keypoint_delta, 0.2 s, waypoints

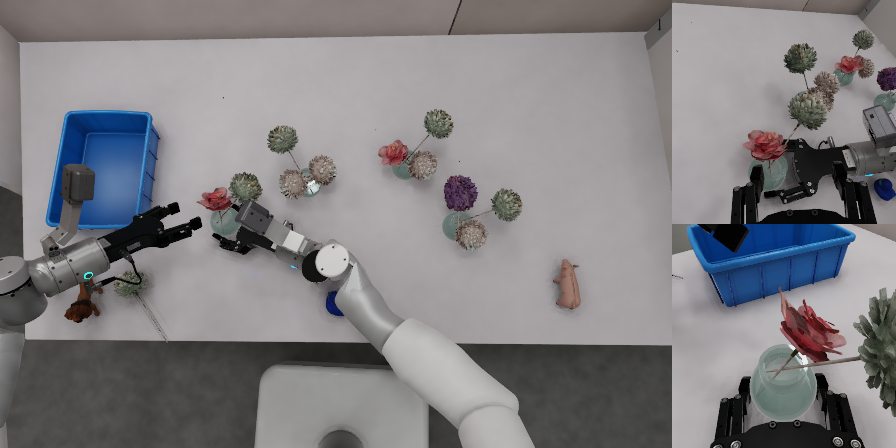R -215 874 231, -85 34 40, 43 0 90, 60. L -259 745 209, 69 48 54, 72 -49 -49, 66. Camera 895, 0 97 25, 100 0 0

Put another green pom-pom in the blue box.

R500500500505499511494500488 L518506535514486471524489496
